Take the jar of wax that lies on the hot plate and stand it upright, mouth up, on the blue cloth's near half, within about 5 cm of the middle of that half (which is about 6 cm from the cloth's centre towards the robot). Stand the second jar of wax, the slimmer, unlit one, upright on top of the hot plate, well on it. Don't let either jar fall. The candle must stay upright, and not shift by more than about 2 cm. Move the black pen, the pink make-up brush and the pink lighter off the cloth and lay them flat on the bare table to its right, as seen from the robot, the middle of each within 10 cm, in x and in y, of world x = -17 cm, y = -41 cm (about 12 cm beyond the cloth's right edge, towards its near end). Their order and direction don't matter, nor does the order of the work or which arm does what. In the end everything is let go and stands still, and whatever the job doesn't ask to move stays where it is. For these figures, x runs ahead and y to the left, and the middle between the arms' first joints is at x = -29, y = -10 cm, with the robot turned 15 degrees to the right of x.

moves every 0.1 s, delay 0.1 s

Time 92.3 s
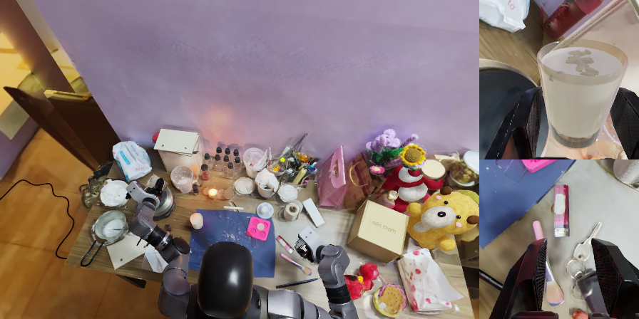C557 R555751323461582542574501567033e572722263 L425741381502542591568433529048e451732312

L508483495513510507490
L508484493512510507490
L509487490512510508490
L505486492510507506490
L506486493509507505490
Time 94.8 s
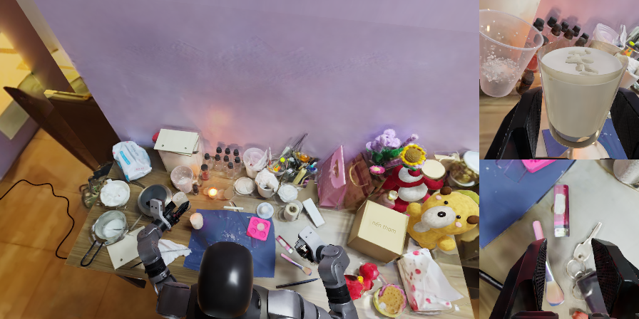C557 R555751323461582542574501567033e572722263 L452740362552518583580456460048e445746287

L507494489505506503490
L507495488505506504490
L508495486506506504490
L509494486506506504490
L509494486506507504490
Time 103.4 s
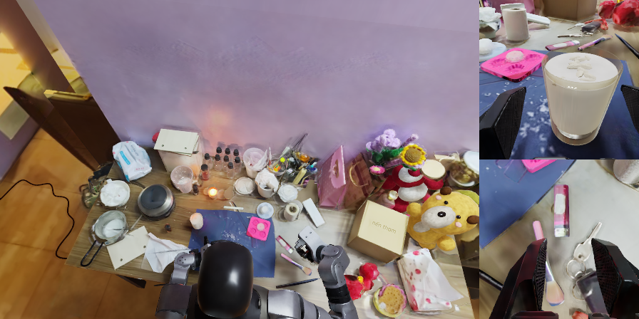C557 R555751323461582542574501567033e572722263 L498761319597512521522499402075e448747265

L478467499499499500500
L482480501499498501500
L484490503498497502500
L484492503498497503500e485493498
L484492504498497503500e484492499
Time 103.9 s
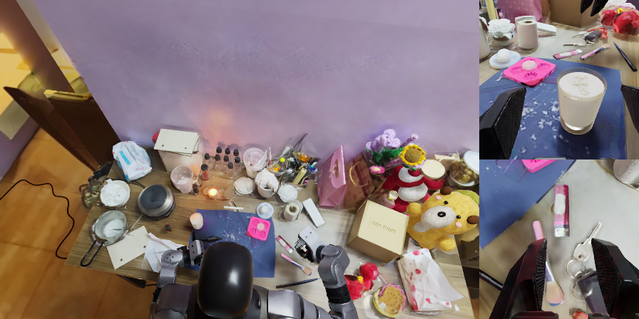C557 R555751323461582542574501567033e572722263 L489751320596515524524498403075e442745263

L485492505499496502500
L484494507499494502500
L482496508498494503500
L481497508498494504500
L482497509498494504500
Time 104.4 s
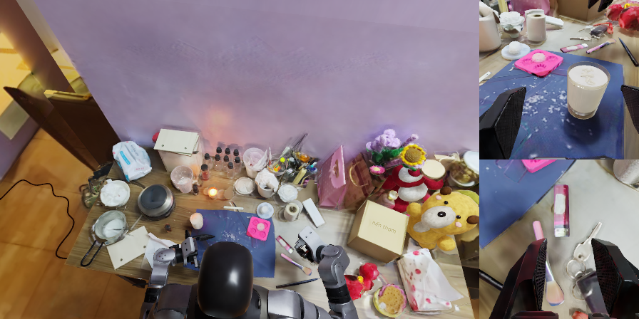C557 R555751323461582542574501567033e572722263 L483749321594521527528497404075e437742263

L482496509498494504500
L481497509498493504500
L481496509499493504500
L481497509499493505500
L482499510498494505500
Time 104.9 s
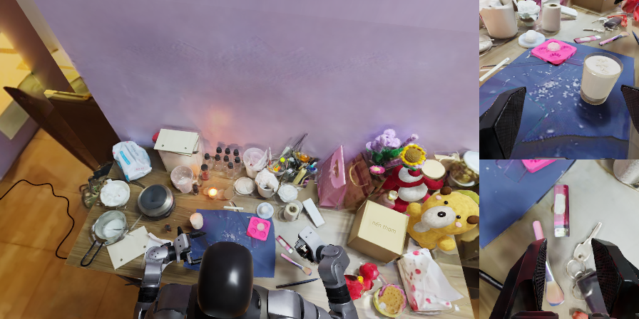C557 R555751323461582542574501567033e572722263 L476748324590527533536496407075e434740263

L482500510498493505500
L481500511498493505500
L480500511498493505500
L480499511498493505500
L484499510499494504500
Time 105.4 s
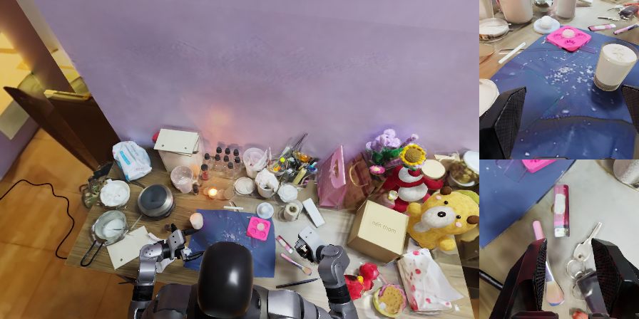C557 R555751323461582542574501567033e572722263 L470749327585535538542495410075e431739264

L484500511499494504500
L483501512499493504500
L481502513499492505500
L481502514499492506500
L480502514499492506500
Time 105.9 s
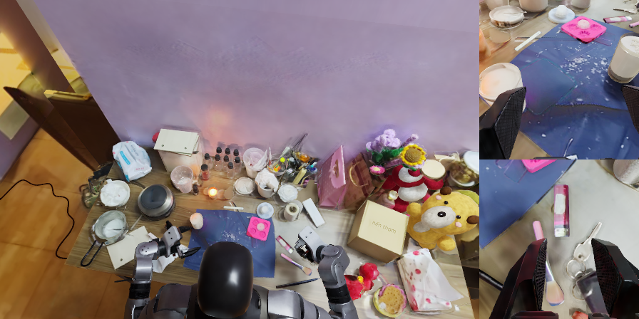C557 R555751323461582542574501567033e572722263 L465750330581541542549495413075e430737266

L481502513498492506500
L484502510499494505500
L486502511499494505500
L487503512500494504500
L487503512500494504500
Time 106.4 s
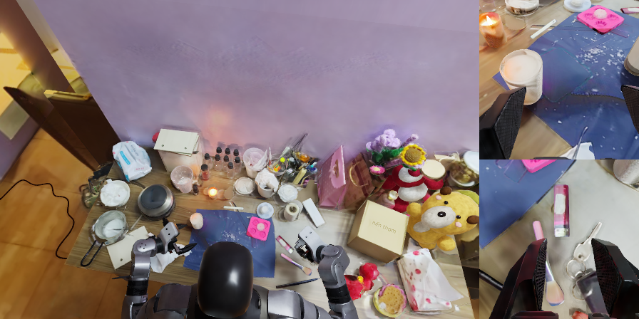C557 R555751323461582542574501567033e572722263 L461751334576547546554495416075e428736268

L488503511500495504500
L489503511500495504500
L489503510500495504500
L490502509500496504500
L490501509500496504500
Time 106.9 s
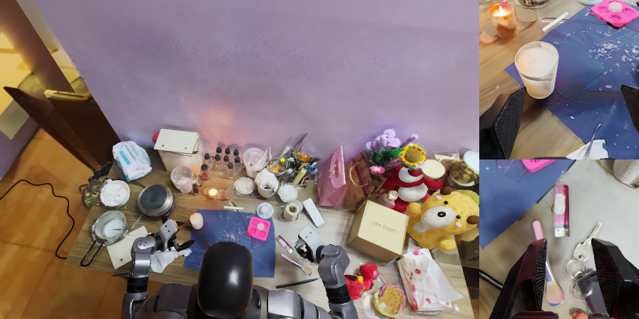C557 R555751323461582542574501567033e572722263 L459753337572550548558495419075e428736270

L490501509500496503500
L490501508500496503500
L490501508500496503500
L490500508501496503500
L491500509501496503500
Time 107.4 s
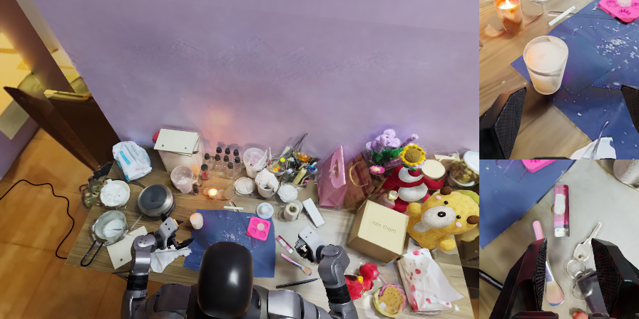C557 R555751323461582542574501567033e572722263 L457754339569553549560495420075e427736271

L491500509501496503500
L491501509500496503500
L490501508500496504500
L490501509501496504500
L491500508501496503500
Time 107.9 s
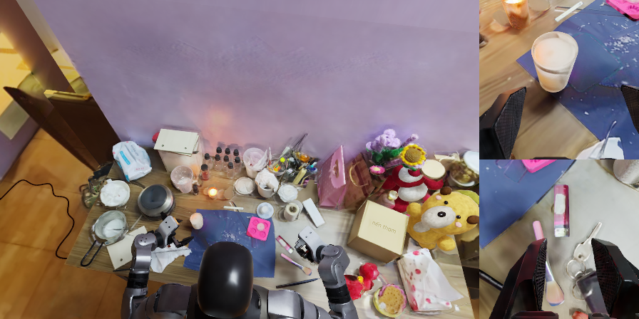C557 R555751323461582542574501567033e572722263 L456755340567555550562496422075e427736273

L492499507501497502500
L493498506501497502500
L493498505501498502500
L493497505502498502500
L493497505502498502500
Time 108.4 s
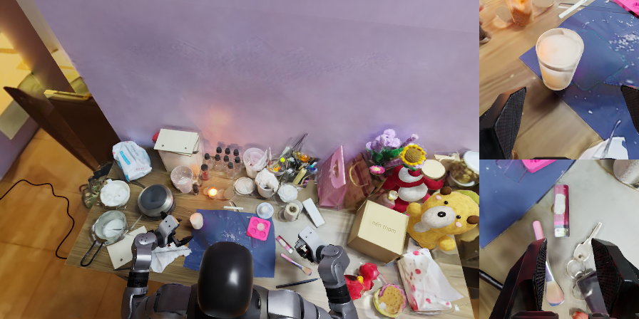C557 R555751323461582542574501567033e572722263 L456756341566556550563496422075e427736273

L494497505502498502500
L494497505502498502500
L494497505502498502500
L493497505502498501500
L493496505502498501500
L494496505502498501500
L494496505502498502500
L494496505502498502500
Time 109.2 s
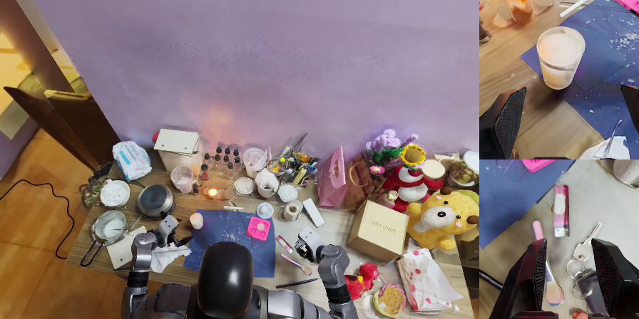C557 R555751323461582542574501567033e572722263 L455756341566556550563496422075e427736273

L494496505502498502500
L494496505502498501500
L494496505502498502500
L495496504502498501500
L495497503
L496497503
L496497503
L496498503
L496498503
L496498503
L496498503
L496498503
L498501507
L501505512
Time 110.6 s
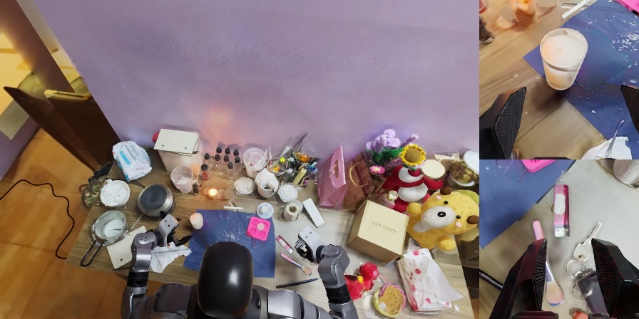C557 R555751323461582542574501567033e572722263 L455756342565556551563497423075e427736273

L503507511501499501500
L505509510
L507510509
L508510511
L509511510
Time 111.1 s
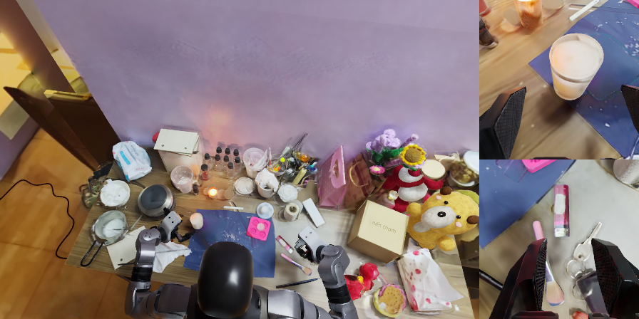C557 R555751323461582542574501567033e572722263 L457759347564556553564499424075e428737277

L508510509
L509510509
L509510509
L508508508
L507507506
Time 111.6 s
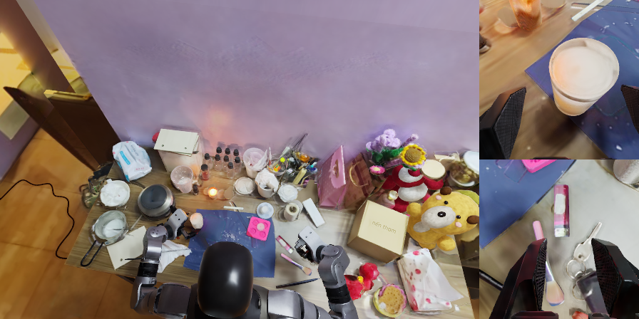C557 R555751323461582542574501567033e572722263 L461763350564556553565498424075e431739281

L504504504500499501460
L502502502500499501460
L501500501501500500460
L501499501501500500477
L501499501501500500477
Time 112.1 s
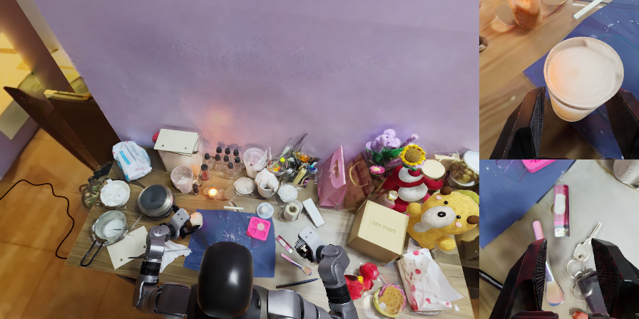C557 R555751323461582542574501567033e572722263 L462765351563557553565499424044e432740282

L501499501500500500477
L500492500
L498486498
L496474497
L496466495
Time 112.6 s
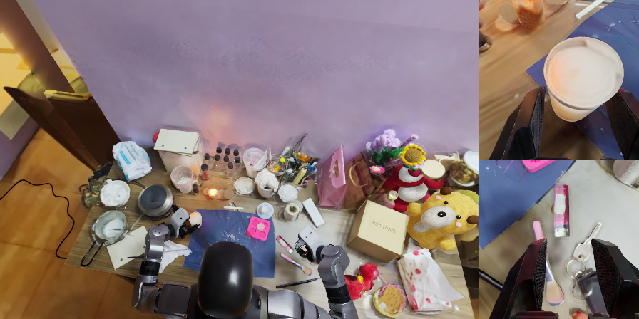C557 R555751323461582542574501567033e572722263 L461762351561558554566500425044e431739282

L498470494
L499477495
L501487497
L502491499
L503495500
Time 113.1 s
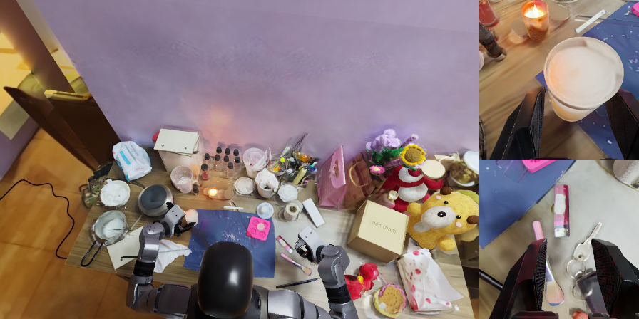C557 R555751323461582542574501567033e572722263 L459754350561558554567499426044e428736282

L503495500
L502495500
L502496500
L502495500
L502495500
L502495500
L502495500
L502496500
L502497500
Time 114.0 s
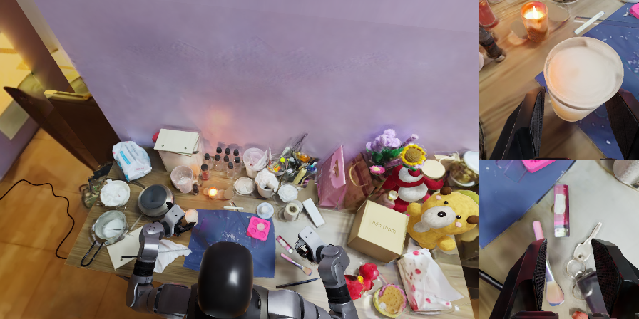C557 R555751323461582542574501567033e572722263 L459753350561557554566499425044e428736282

L502498500
L501498500
L501498500
L502498500
L502498500
L501498500
L501498500
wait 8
L494496504500498500490
L488491508500496500490
L473482516500490499490
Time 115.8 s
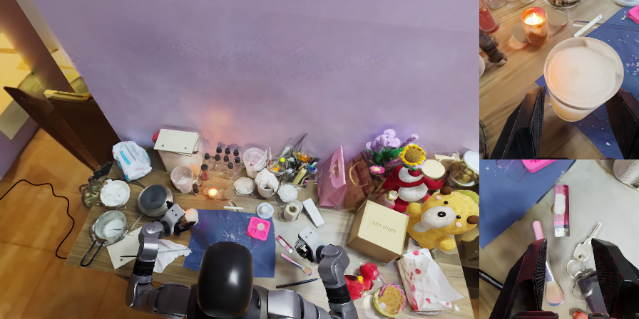C557 R555751323461582542574501567033e572722263 L459751351562556555566500425044e428736283

L461478521498485498490
L465482517498487498490
L475490511497490498490
L483495506498493499490
L484494507499493499490
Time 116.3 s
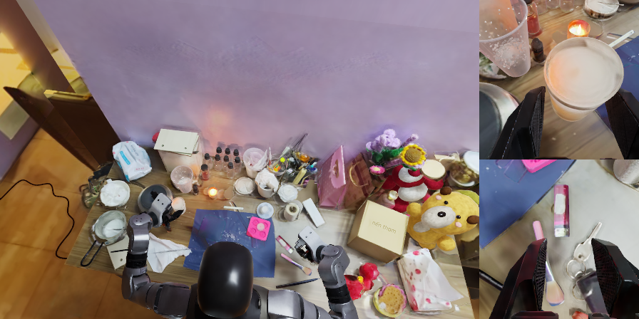C557 R555751323461582542574501567033e572722263 L447744358554556563576499435044e425731288

L484494507499494500490
L484493508499494500490
L483494508498494500490
L487496506499495499490
L486498505499494500490
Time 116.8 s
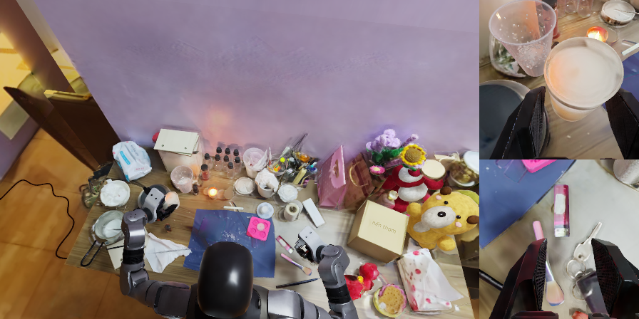C557 R555751323461582542574501567033e572722263 L442740361549556567581499441044e424729290

L485497506499494500490
L483496508499493500490
L481495508499493500490
L481497508499492500490
L481496508499492501490
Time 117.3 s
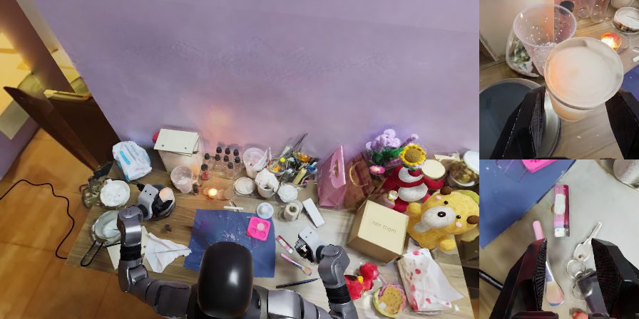C557 R555751323461582542574501567033e572722263 L437737364546555570584497446044e424727292

L482497507499493501490
L484498506499494501490
L485500505499494501490
L486500506499494501490
L485500506499494502490
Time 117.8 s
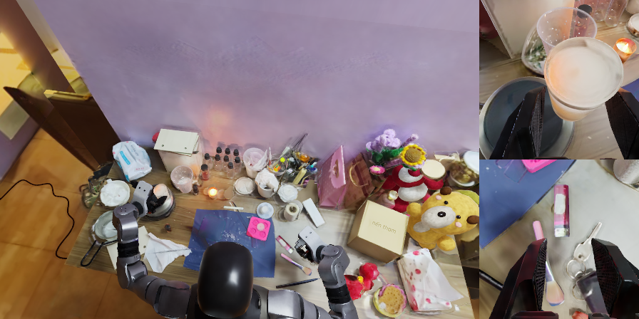C557 R555751323461582542574501567033e572722263 L432736367542556572588496452044e424724294

L485500506499494502490
L486501505500494502490
L487501505500495502490
L487500505500495502490
L488500505500495502490
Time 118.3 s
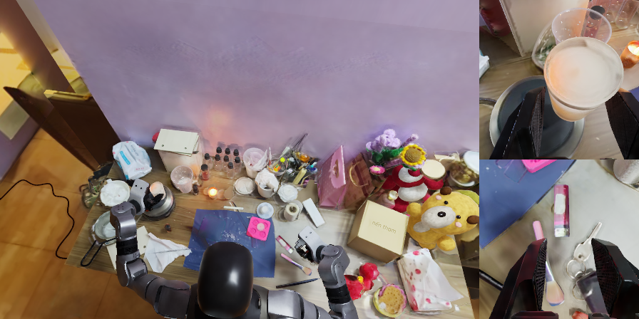C557 R555751323461582542574501567033e572722263 L429735368538556573590496456044e424723295

L489500504500495502490
L489500504500495502490
L489500504500496502490
L489500504500496502490
L491501503499496502490
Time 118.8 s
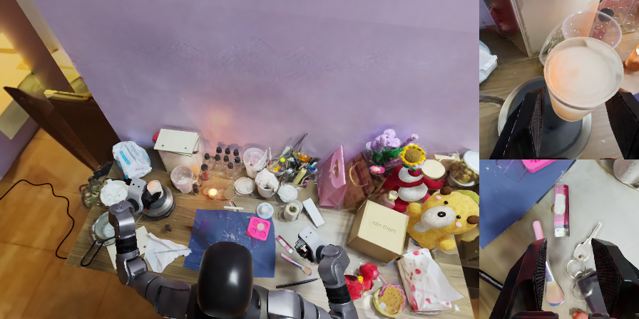C557 R555751323461582542574501567033e572722263 L427735370536556575591496459044e424723296

L491501503499496502490
L490501503499496502490
L489501503500495502490
L489501503500496503490
L489500504500496502490
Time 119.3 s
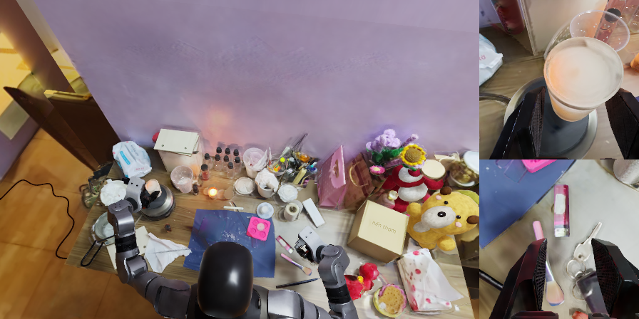C557 R555751323461582542574501567033e572722263 L424735371534556576592496462044e424722297

L490501504500496502490
L492501502500497502490
L493501501500497502490
L494501501500497502490
L494501501499497502490
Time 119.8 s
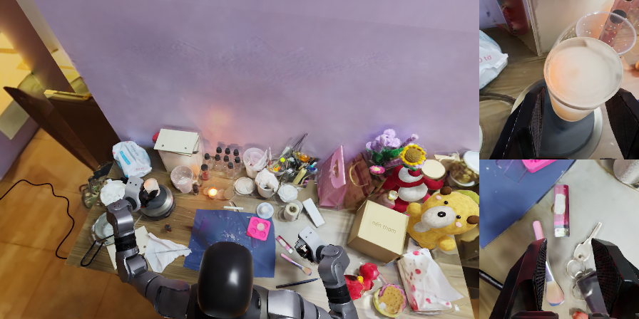C557 R555751323461582542574501567033e572722263 L423735372532556576593496463044e424721298

L495501501499498502490
L495501501
L495501501
L495500501
L496500500
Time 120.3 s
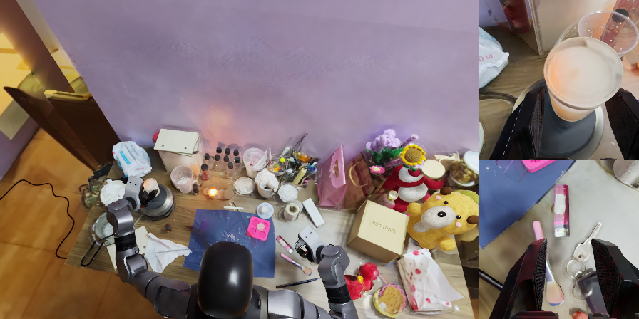C557 R555751323461582542574501567033e572722263 L423735372532557576593496464044e424721298

L496500500
L496500501
L496500500
L496500500
L496500500
L496500500
L496500500
L496500500
L496500500
L496500500
L496501500
L497501501
L498500501
L498500501
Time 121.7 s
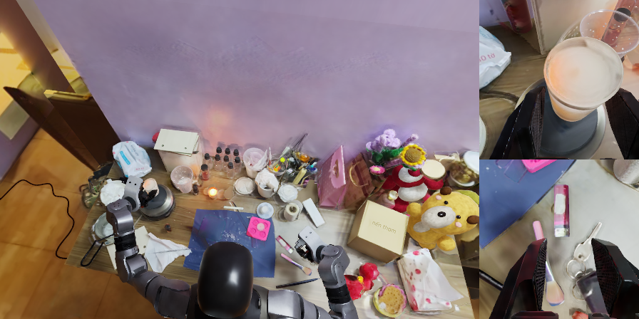C557 R555751323461582542574501567033e572722263 L422735372531557576594497465044e424721298

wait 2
L498502500
L497504500501498501490
L496505500
L498505500
L499504501
L499507500
L499509500
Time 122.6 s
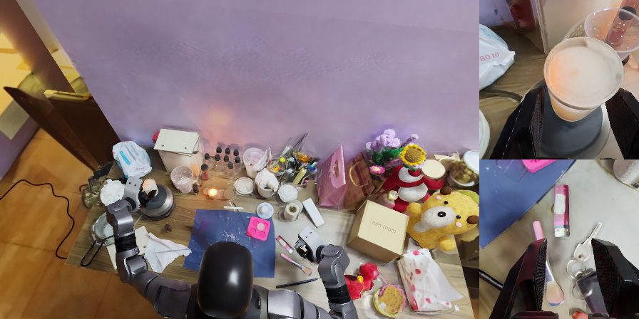C557 R555751323461582542574501567033e572722263 L421736372529556577594499466044e424722297

L499509500
L499506500
L499507499
L500508499
L500508500
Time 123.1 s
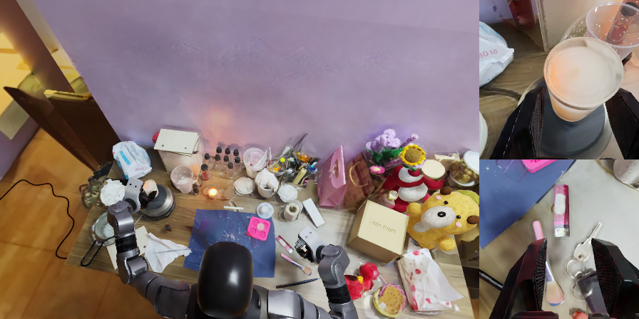C557 R555751323461582542574501567033e572722263 L421739372529557577594499466044e424723297

L500507500
L499506500
L499507499
L499507500
L500508500
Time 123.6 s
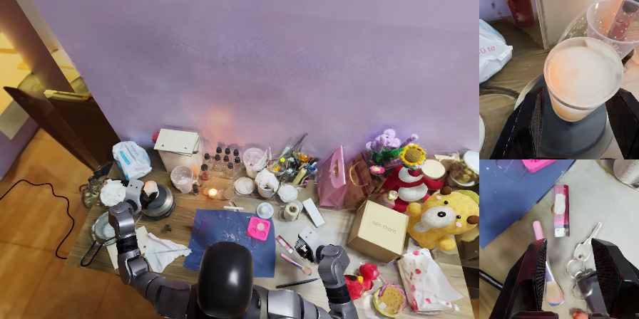C557 R555751323461582542574501567033e572722263 L421740372529557577594499466044e425724297

L499508500
L500507499
L499508499
L500508499
L500508500
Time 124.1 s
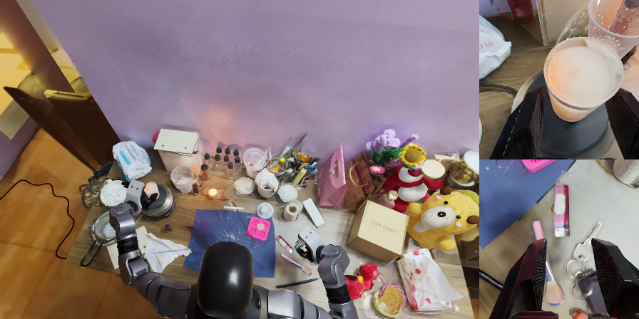C557 R555751323461582542574501567033e572722263 L421742372529557577594499466044e425725296

L500509500
L500509499
L500500500500500500490
hold
hold
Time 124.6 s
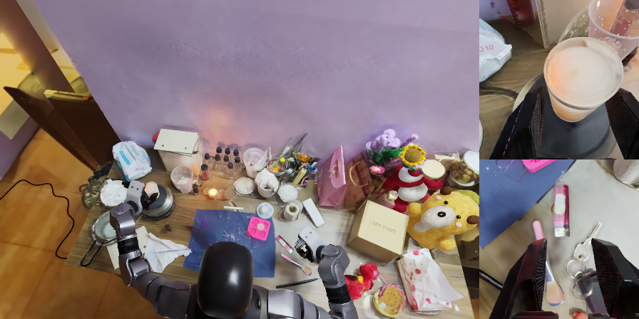C557 R555751323461582542574501567033e572722263 L421742372529555578594500465044e425725296

hold
L500501500500500500533
L500501500500500500533
L500501500500500500525
L500501500500500500507
hold
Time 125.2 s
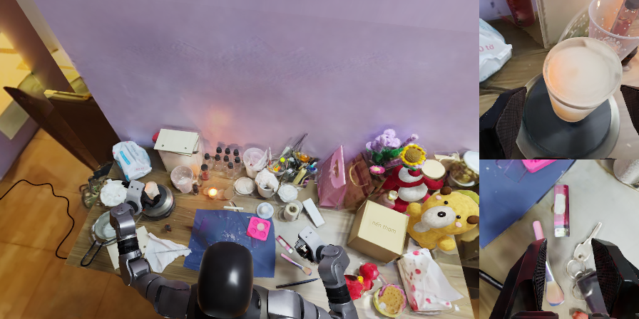C557 R555751323461582542574501567033e572722263 L421742372529555578594500466075e425725296

hold
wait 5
L498492495
L497484490
L493468478
L493456468
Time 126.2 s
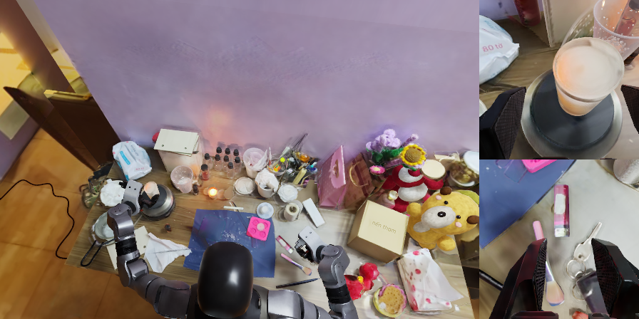C557 R555751323461582542574501567033e572722263 L419739370526556579595502468076e424724295

L496464471
L501480480500502497500
L502491487500502497500
L499492489
L500494490
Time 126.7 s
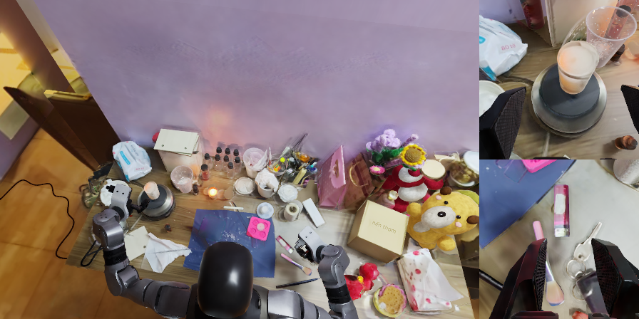C557 R555751323461582542574501567033e572722263 L415729361526556579595501468076e419720289

L500494490
L500495491
L500494491
L500495492
L500496493
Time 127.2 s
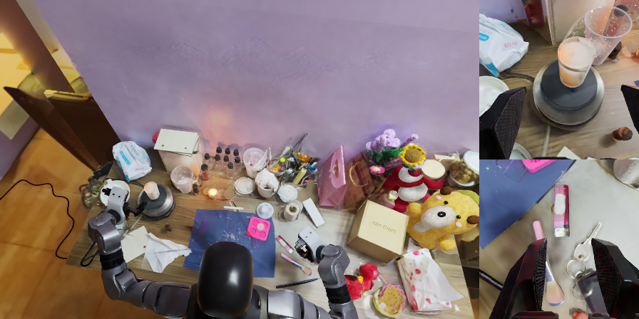C557 R555751323461582542574501567033e572722263 L414727358526556579595501468076e418719287

L501496493
L501497493
L501497494
L501497494
L500497494
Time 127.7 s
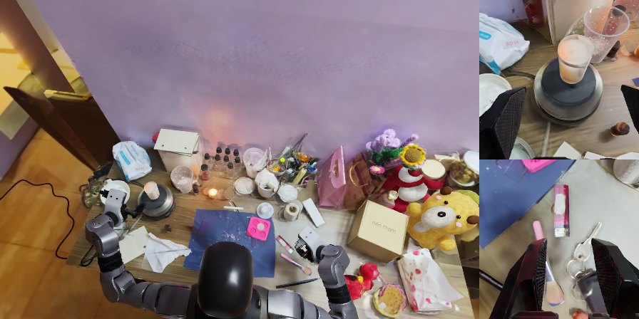C557 R555751323461582542574501567033e572722263 L413726356527555579595501468076e418719285

L500497493
L500497493
L501497493
L501497493
L501497493
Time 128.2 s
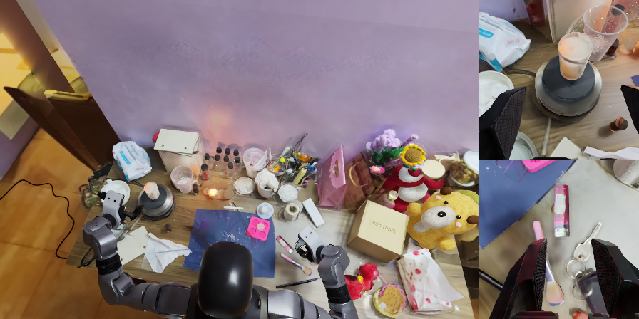C557 R555751323461582542574501567033e572722263 L413725354527555579595501468076e417719284

L501498495
L501499497
L502499498
L502500498
L502500498
L502500498
L502500498
L502500498
L501500498
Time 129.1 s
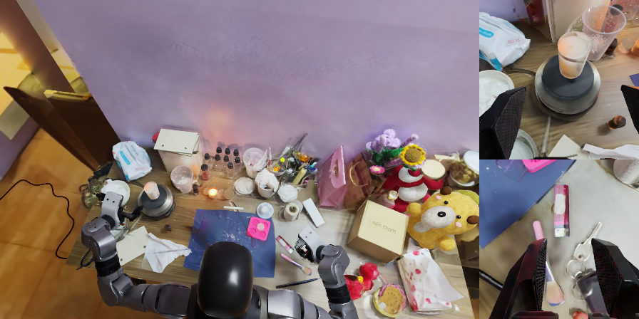C557 R555751323461582542574501567033e572722263 L413724353527555579594501467076e417719283

hold
hold
hold
hold
hold
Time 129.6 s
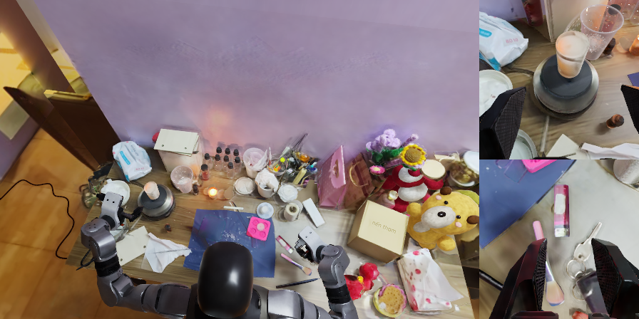C557 R555751323461582542574501567033e572722263 L413724352528555579594500467076e417719283

hold
hold
hold
hold
hold
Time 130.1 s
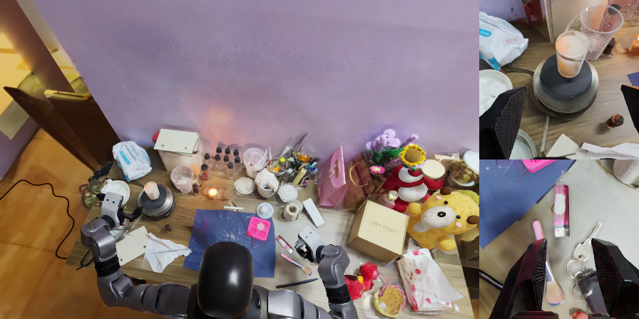C557 R555751323461582542574501567033e572722263 L413724352528555579594500467076e417718283

hold
hold
hold
hold
hold
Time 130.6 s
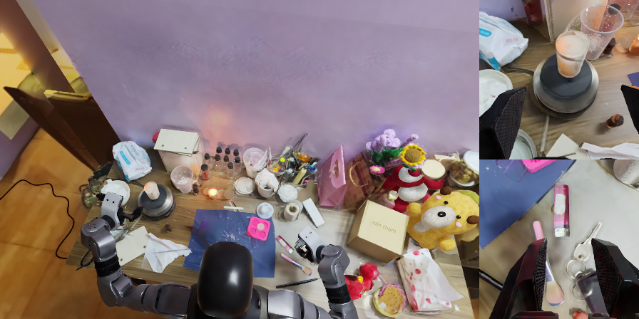C557 R555751323461582542574501567033e572722263 L413724352528555579594500467076e417718283

done
